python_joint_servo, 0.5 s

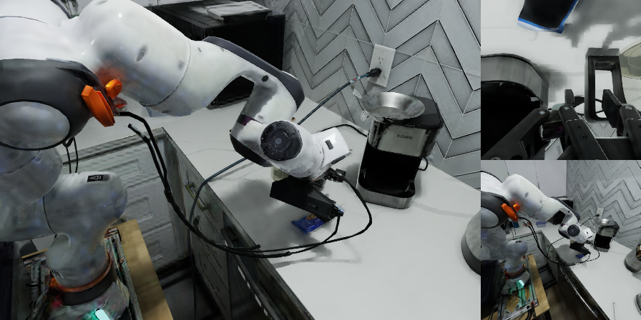R joints 77 -22 -84 -138 60 172 -100, 599 -74 87, 66 32 -68, -46 89 -2, 35. Camera 112 -554 602, 37 73 -58, 88 -47 -2
arm.servo_j([1.348, -0.386, -1.461, -2.410, 1.042, 3.000, -1.746])
arm.gripper.move(0.035)

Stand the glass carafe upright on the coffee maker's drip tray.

arm.servo_j([1.588, -0.563, -1.642, -2.350, 1.053, 3.126, -1.832])
